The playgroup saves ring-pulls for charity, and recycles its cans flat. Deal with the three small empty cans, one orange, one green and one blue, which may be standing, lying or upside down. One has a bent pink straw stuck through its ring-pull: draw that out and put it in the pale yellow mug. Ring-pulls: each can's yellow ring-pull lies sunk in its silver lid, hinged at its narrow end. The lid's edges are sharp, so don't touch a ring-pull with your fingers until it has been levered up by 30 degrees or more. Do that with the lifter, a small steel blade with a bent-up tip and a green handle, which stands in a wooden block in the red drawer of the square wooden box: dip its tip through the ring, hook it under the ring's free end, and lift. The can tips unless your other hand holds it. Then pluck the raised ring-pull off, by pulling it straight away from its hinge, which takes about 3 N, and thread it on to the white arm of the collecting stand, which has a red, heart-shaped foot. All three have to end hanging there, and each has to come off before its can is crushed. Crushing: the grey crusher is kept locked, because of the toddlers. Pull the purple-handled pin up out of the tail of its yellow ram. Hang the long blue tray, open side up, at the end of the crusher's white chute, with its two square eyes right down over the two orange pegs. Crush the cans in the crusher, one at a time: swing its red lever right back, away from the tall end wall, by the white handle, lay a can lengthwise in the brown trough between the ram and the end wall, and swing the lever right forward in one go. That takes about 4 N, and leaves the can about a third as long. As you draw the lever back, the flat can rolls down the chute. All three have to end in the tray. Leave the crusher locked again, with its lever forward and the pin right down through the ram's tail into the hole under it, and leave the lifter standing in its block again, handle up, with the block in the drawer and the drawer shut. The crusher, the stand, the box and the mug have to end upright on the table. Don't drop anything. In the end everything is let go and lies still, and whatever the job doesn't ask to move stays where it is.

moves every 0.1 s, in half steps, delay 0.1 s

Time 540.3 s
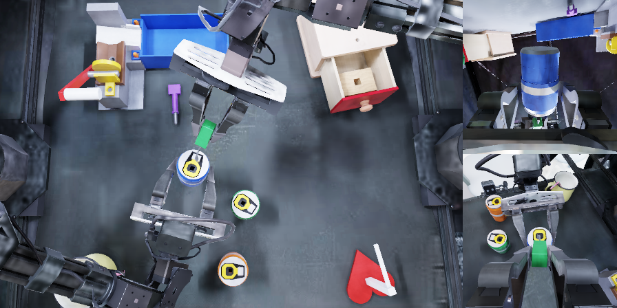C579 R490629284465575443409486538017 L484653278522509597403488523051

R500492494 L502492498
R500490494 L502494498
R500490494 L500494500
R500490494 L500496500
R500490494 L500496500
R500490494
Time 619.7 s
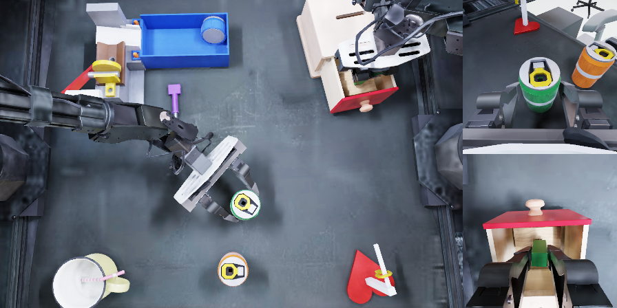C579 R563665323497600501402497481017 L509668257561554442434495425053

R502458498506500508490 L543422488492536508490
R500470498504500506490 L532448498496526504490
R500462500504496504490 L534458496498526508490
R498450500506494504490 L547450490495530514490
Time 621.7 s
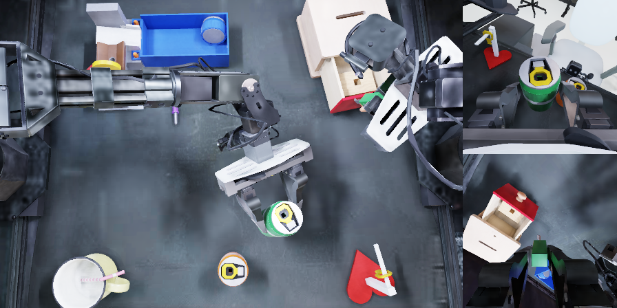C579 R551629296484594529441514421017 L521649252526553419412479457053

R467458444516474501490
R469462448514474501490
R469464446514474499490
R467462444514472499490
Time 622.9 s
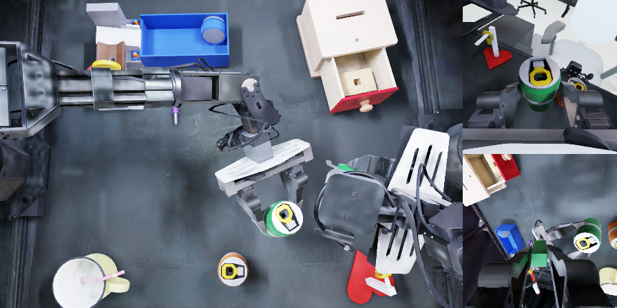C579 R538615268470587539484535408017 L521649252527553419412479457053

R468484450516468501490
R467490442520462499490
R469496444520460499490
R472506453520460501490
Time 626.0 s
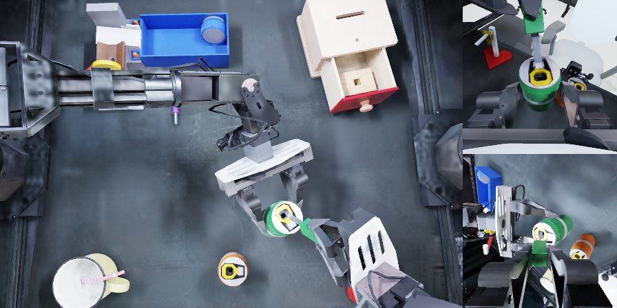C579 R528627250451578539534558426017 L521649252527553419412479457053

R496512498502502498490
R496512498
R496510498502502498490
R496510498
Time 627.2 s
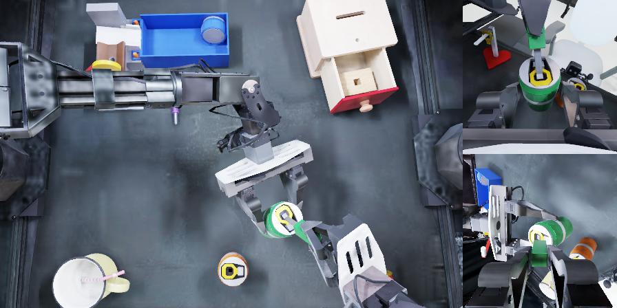C579 R527632250453577543533560427017 L521649251526553419412479457053

L500500504
R498504502502502500490
R496506502
R496508502504504502490
R496508504504504502490
R494506508506504502490
R494502510508504502490
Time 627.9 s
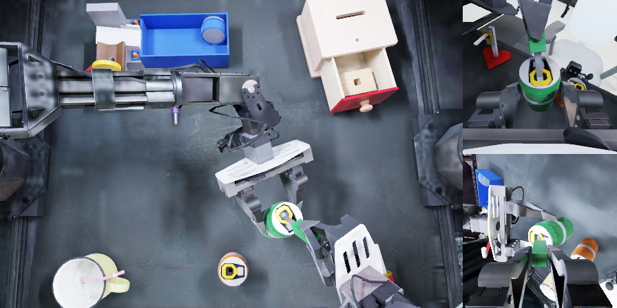C579 R526633250453576544531562428017 L521649251526553419412479458053

R494502508508504502490
R496500506
hold
hold
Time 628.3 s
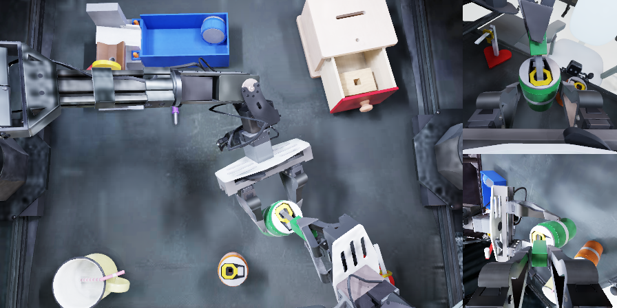C579 R525633251453575547530564429017 L521650252526553419412479457053

L500496498
hold
hold
hold
hold
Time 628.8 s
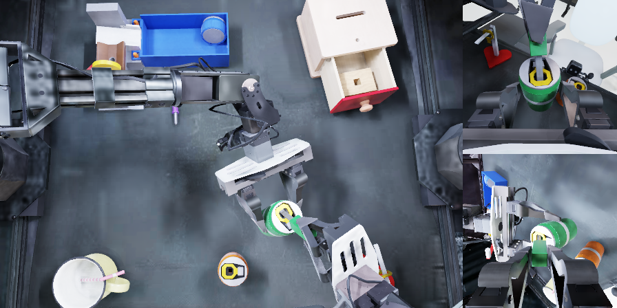C579 R525633252453574548529565430017 L521649252526553419412479457053

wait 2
R498498502502500502490
R498496502
R500496502
R502492502
R504488502498498500490
R504484500
R506480500496496502490
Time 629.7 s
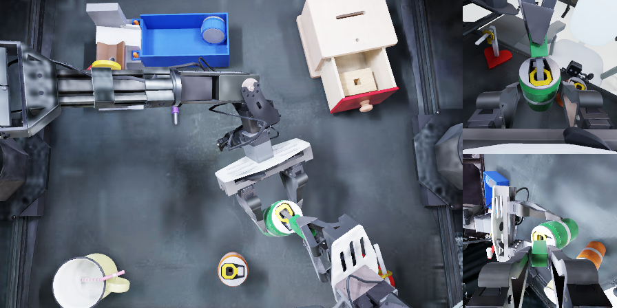C579 R525633252453574548530565430017 L521649252527553419412479457053

R504482502
R504486502 L500504500
R502492502 L500504500
R502494502 L500504500
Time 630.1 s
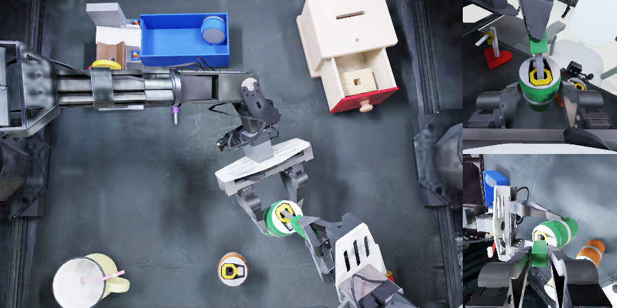C579 R525631252452574547530564429017 L521649252527553419412479457053

R502494502
R504494502
R504494504
R502496502
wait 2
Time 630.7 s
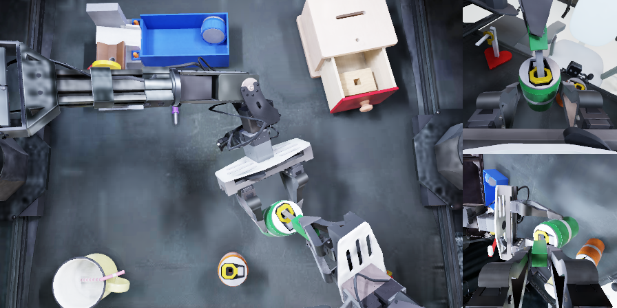C579 R526630252451574546530564429017 L521649252527553419412479457053

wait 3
R502496502
R502494502
R504492500498498500490
R504490500
R504492500
R504494498496498500490
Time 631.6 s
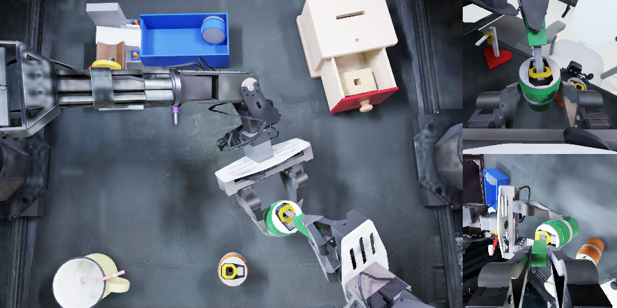C579 R526629252451574545531564429017 L521649252527553419412479457053

R506492498
R506492496494498498490
R506494496494498498490
R504494496494498500490
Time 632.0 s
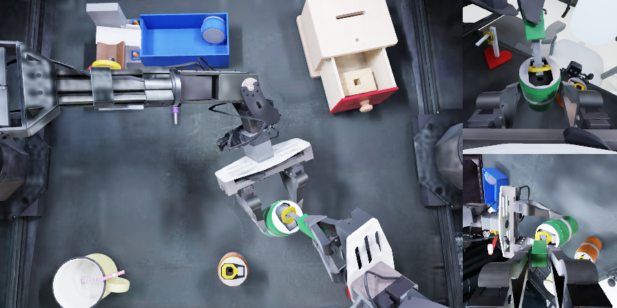C579 R527627252451575543532562428017 L521649252527553419412479457053

R504492496494498500490
R504494496494498498490
R502496496
hold
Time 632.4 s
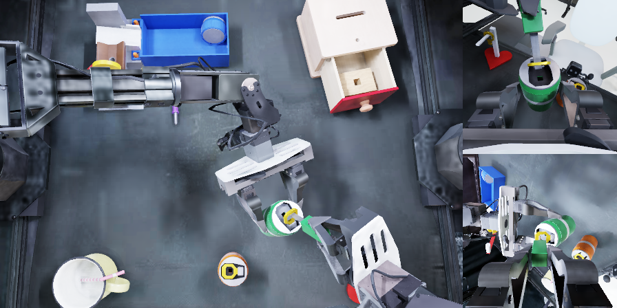C579 R528626251451577540534560427017 L521649252527553419412479457053

hold
hold
hold
hold
hold
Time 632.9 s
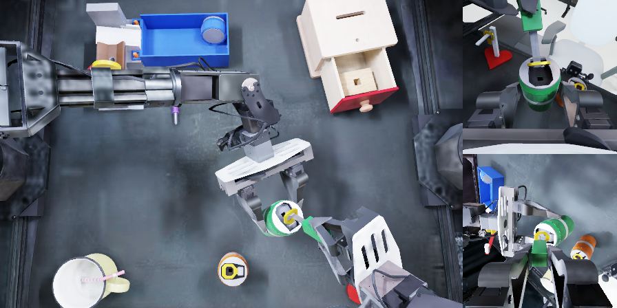C579 R529626251451578540534559427017 L521649252527553419412479457053

R502498494496500500490
R504496490492498500490
R509494486488496497490
R511494485488494495490
R517484483488494497490
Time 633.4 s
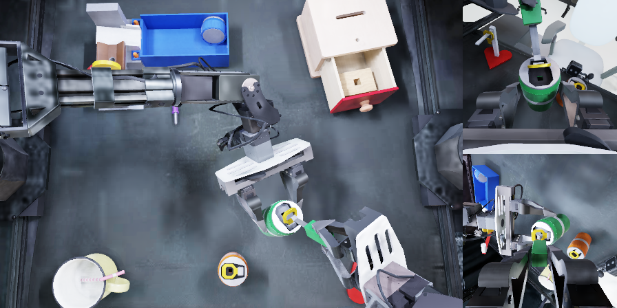C579 R530625249451580535536555424017 L521649252527553419412479457053

R521474479486494497490
R523468481486502499490
R525470481488510499490
R522482493486522499490
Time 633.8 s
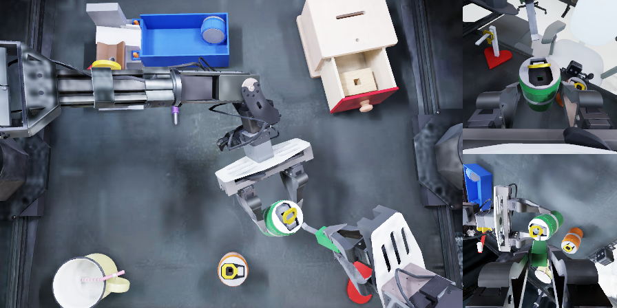C579 R533621248452583529536549421017 L521649252527553419412479457053

R518494507484532499490
R517502525484540499490
R518506539484544499490
R519508553482544499490
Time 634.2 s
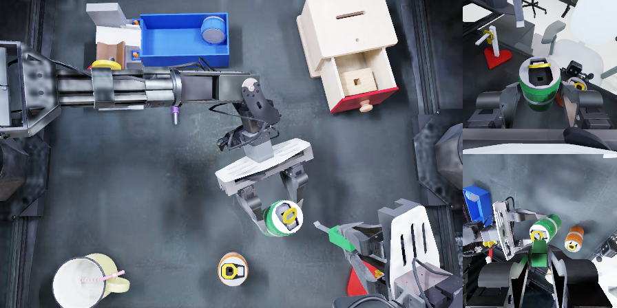C579 R536619249457585530519541411017 L521649252527553419412479457053

R525516561484542497490
R531522570484542495490
R532524576484544495490
R523520551490530498490
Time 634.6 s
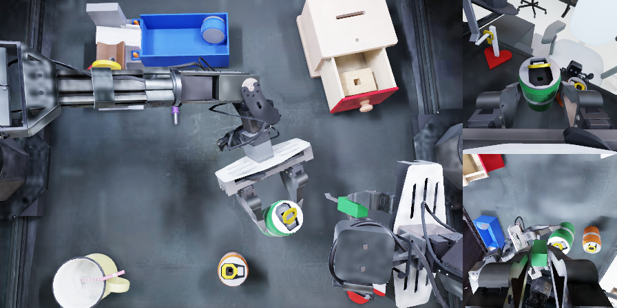C579 R540620262466589530492529405017 L521649252527553419412479457053

R523522553492526498490
R529526558490528496490
R523524555490528496490
R523526559490530496490
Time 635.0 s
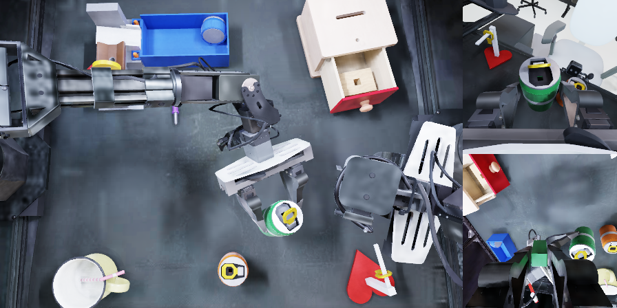C579 R544621272471591530475523406017 L521649252527553419412479457053

R527530563488530495490
R525530557490528496490
R527530561488530495490
R529534564488530495490
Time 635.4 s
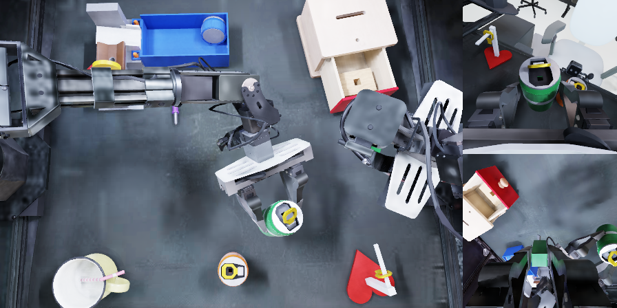C579 R548623282475593528461517409017 L521649252527553419412479457053

R527532561490528496490
R527536561488528495490
R527538563486530495490
R523536557488526495490
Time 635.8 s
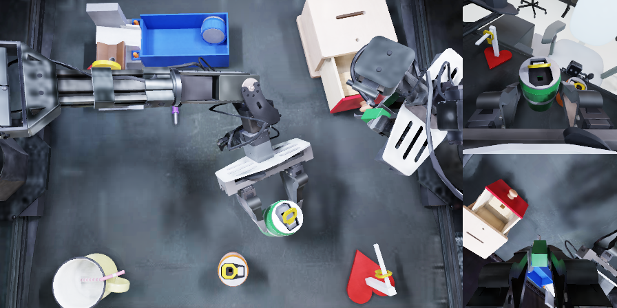C579 R553627294480595525443509418017 L521649252527553419412479457053

R525540557488528495490
R527544557486530493490
R524540549488526493490
R523544551486530495490
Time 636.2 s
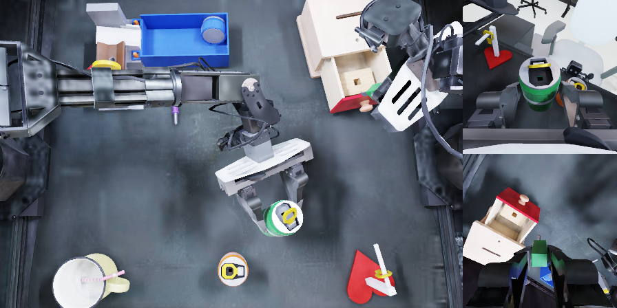C579 R557631306484596522429504430017 L521649252527553419412479457053

R523550553484532495490
R518544543486526495490
R518552541484528495490
R520560541482532495490
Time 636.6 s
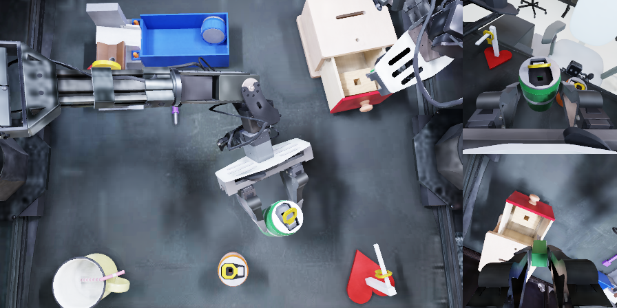C579 R560636313487597518419500441017 L521649252527553419412479457053

R522568545478540495490
R518570539478540495490
R511554519484526495490
R510552508486522495490
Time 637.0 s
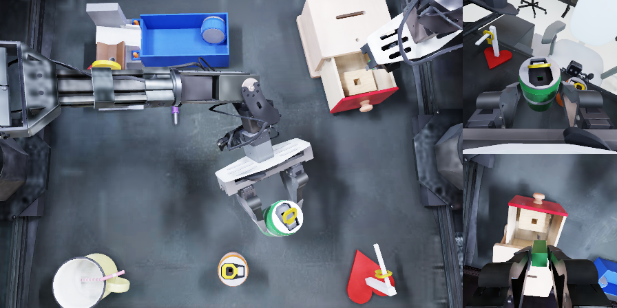C579 R563645322490599511408495462017 L521649252527553419412479457053

R506554502486522495490
R508554502486522495490
R508544500488518497490
R506540496490510498490
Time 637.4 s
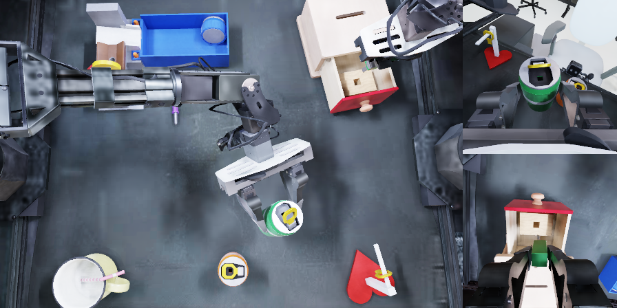C579 R563650323491599508404494472017 L521649252527553419412479457053

R504536496492506496490
R504536494492506496490
R504534494494504496490
R506534494494504496490
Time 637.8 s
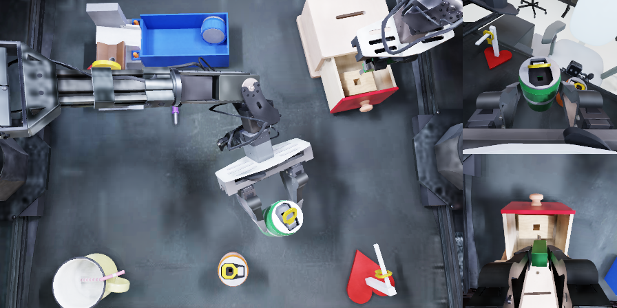C579 R563653324491599506403493475017 L521649252527553419412479457053

R506536494494504496490
R506530494494504496490
R506522492494504496490
R508518492494504496490
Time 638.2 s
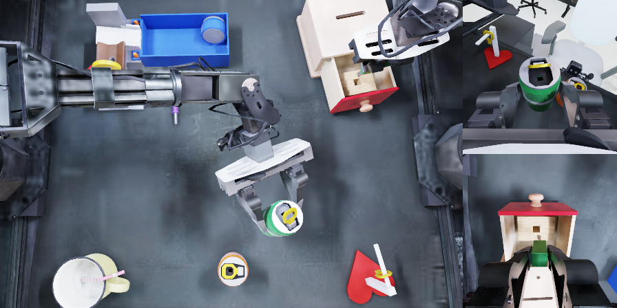C579 R563656324491599506403493476017 L521649252527553419412479457053

R506518492494502496490
R506518492494502496490
R504518492494502496490
R506514494
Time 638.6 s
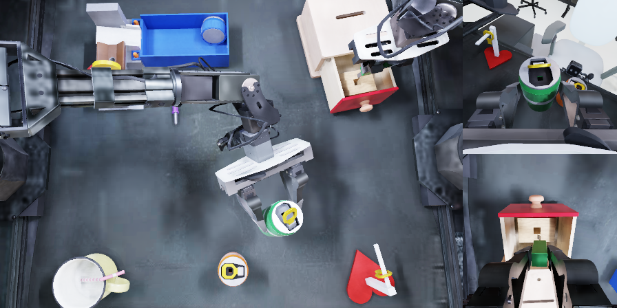C579 R563657323492600505403493477017 L521649252527553419412479457053

R504508496
R502504498
hold
hold
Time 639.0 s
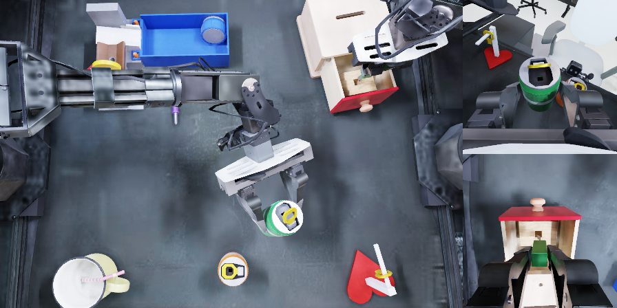C579 R564658323493600504403494478017 L521649252527553419412479457053

hold
R500500500500502500490
R502502500498504498490
R500506500
R500506502
R498510502498502498490
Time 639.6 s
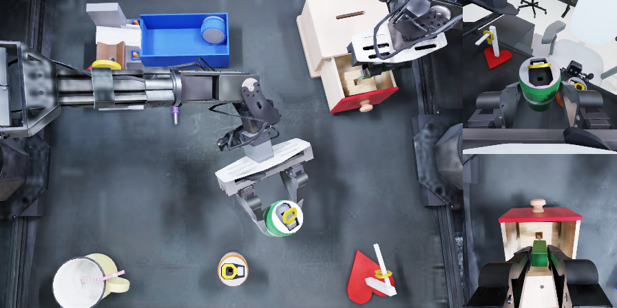C579 R564659323494600503402495479017 L521649252527553419412479457053

R498514502
R498512502498500498490
R498512502498500496490
R498514502
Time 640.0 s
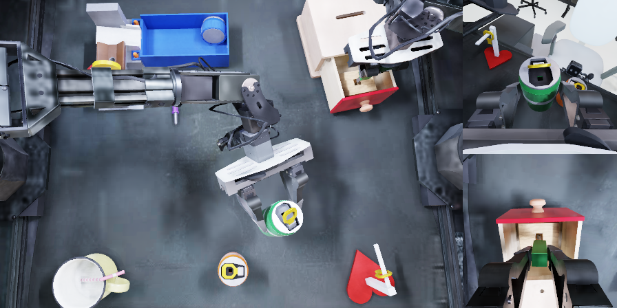C579 R564661323496600502402496480017 L521649252527553419412479457053

R496512502498500498490
R498512502
R498514502498500498490
R498512500
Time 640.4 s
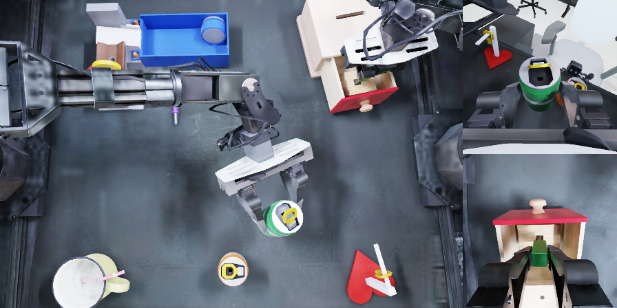C579 R563664323497600501402497480017 L521649252527553419412479457053

R498512502498500496490
R498514500
R498512500
R496512502498498498490
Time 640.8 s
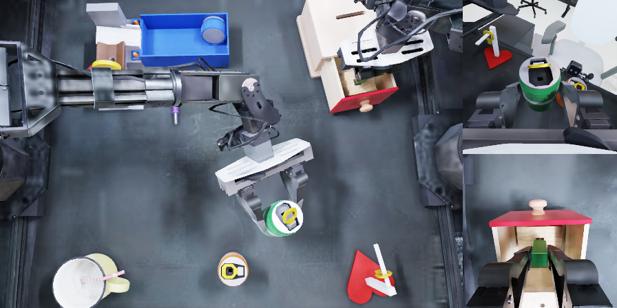C579 R563666324499600499402499481017 L521649252527553419412479457053

R498514500
R498510500
R496510502498498498490
R498514500
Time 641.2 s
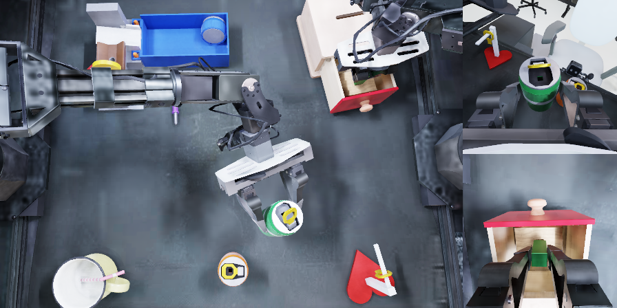C579 R563669324501600498402500481017 L521649252527553419412479457053

R498512500
R500500500500500500490
R500500500
R500498500
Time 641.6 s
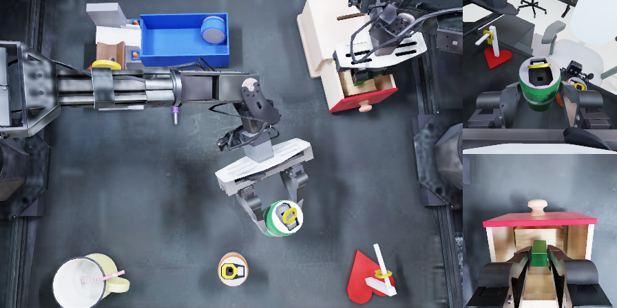C579 R563669324501600498402501481017 L521649252527553419412479457053

R500496500
R500494500
R500494500
hold
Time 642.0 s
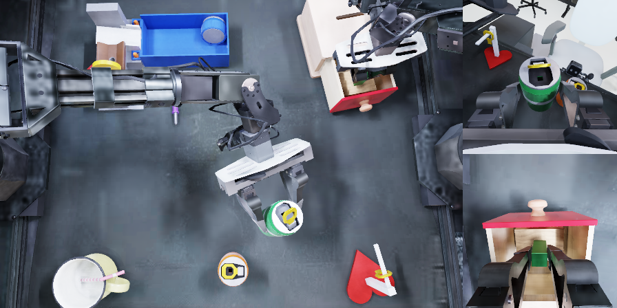C579 R563669324501600498402501481017 L521649252527553419412479457053

hold
hold
R500498500500500500521 L498500504506492502490
R500498500500500500521 L494500510512484505490
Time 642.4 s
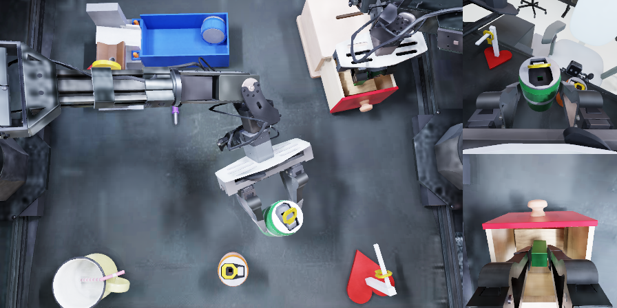C579 R563669324501600497402501481018 L521650252527553420412479457053

R500498500500500500517 L485492525518474507490
L476482535522468507490
L465482552524466507490
L457482564524468507490
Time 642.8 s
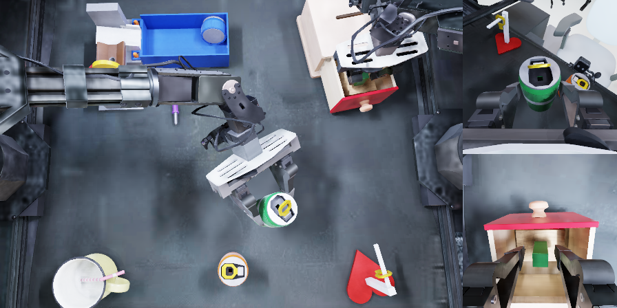C579 R564669323502600497402501481037 L517650257537564432424479439053

L463486554518476505490
L465488566516478505490
L460488572516476505490
L456490580518474507490
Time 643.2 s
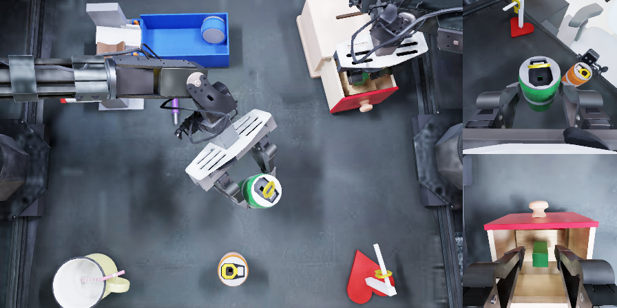C579 R564669323502600497402501481037 L511649266542572444434482427053

R498488502 L454488582518474505490
R498480502 L450492582518476505490
R498474502 L450492582518476507490
R498482502 L465494560512482505490
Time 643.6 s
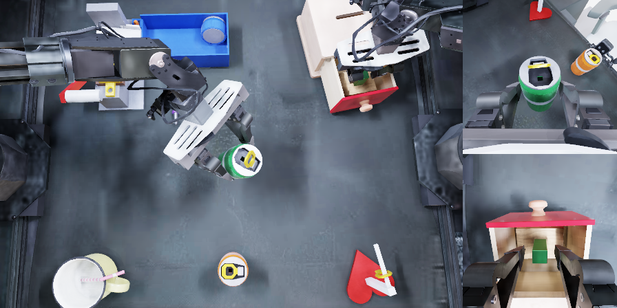C579 R563667324501600497402501481037 L504647277546577456444487418053

R498476502 L465494560512484505490
R498466502 L459496566514482507490
R498458502 L452494580516478507490
R500470502 L463496562512482505490
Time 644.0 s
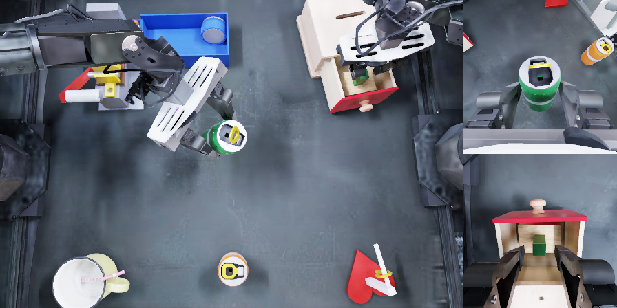C579 R563661324501600497402501481037 L496646288547582468455491411053

R498476502500506504500 L463496560512482505490
R494478502498510504500 L457498568514480507490
R492476502498514506500 L450496580516478507490
R494484500498510504500 L463500562514482505490
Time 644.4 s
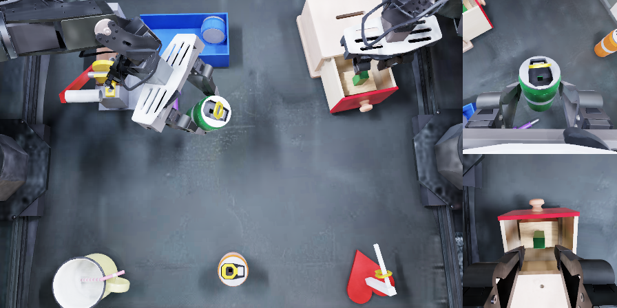C579 R563657324499600496401499485037 L490644298548585479465496406053

R486486499498514508500 L463498562514482507490
R478488501496520510500 L457498566516480509490
R472486501493526512500 L448498577518476509490
R458482502493530514500 L446498581520472509490
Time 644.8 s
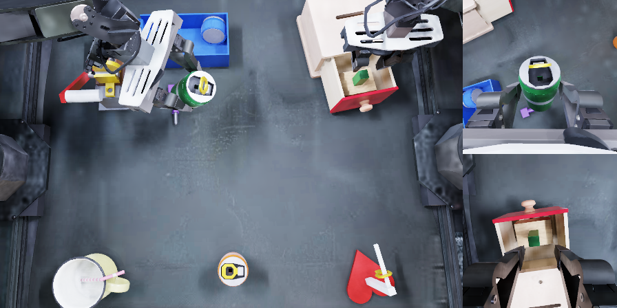C579 R561655324495600495400495494037 L484644307547588489475501403053

R446480501493532516500 L446498583521470511490
R452484502493524514500 L457500566518476509490
R442480499493524512500 L461502558517476511490
R428476498491528514500 L465502554519472511490
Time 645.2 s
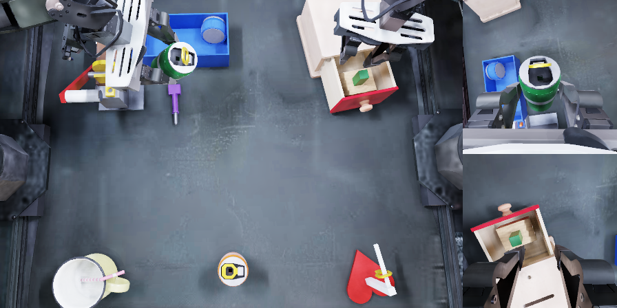C579 R553652325485599493402486513037 L477642318543590505491510401053

R436480497493522512500 L472500547518478509490
R432478497493520512506 L478500533518482509490
R426476494493522512506 L485502525518482509490
R422474494493522512500 L489502517518484509490
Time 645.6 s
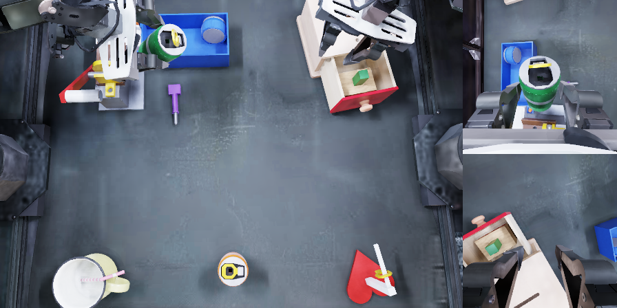C579 R541647325476597493407479532042 L472642326536591521508519402053

R420474494493522512500 L496504510512492507490
R418472496493522512500 L496504510508498504490
R416470496493522512500 L498506508504502504490
R414468496493522512500 L498504506
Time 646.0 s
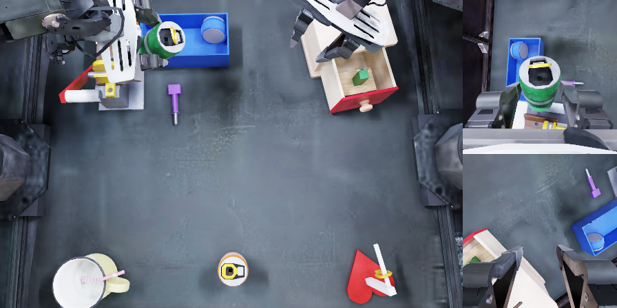C579 R528642325468595494415475547042 L471642326533591525511523403053

R414468494493522514500 L498504506
R414468494495522514500 L500506506
R442480493498514508500 L500504504
R440480493496514508500 L500504504
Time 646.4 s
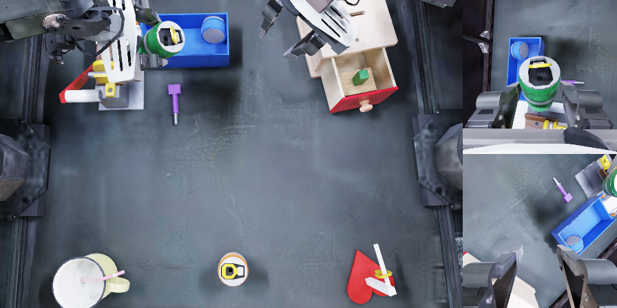C579 R516637325462592495424471558042 L471642327533591526511523403053

R432474497496520510500 L500504502
R422472496495522512500 L500504502
R420470492495522514500 L500504502
R416468494495526516500
